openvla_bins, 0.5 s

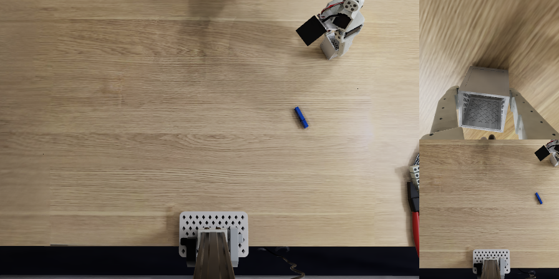R 250 -201 658, 6 21 98, -47 -86 21, 39. Camera 648, -1 -18 -98

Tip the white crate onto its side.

122 127 97 101 143 72 56
